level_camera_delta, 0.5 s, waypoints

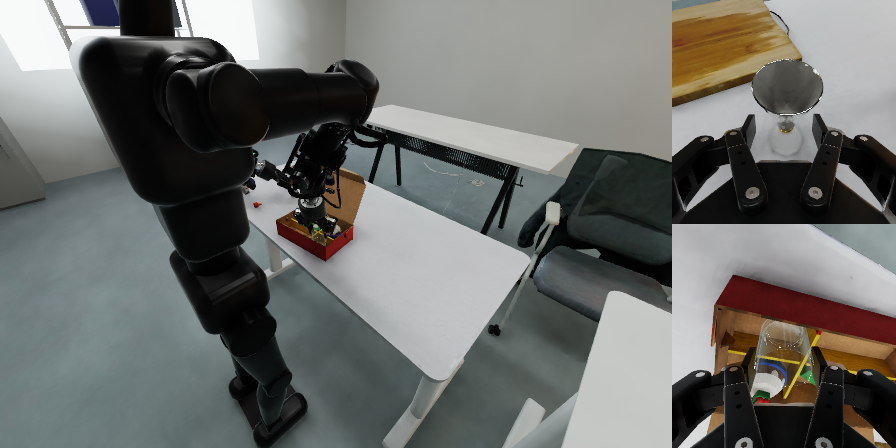R -50 532 700, 10 94 33, -93 -4 38, 51. L -180 546 1065, 73 61 30, 37 0 -93, 62. Camera 602, 1 58 82, 100 -1 0

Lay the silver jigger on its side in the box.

R499515501500500500459 L501503500500500500438
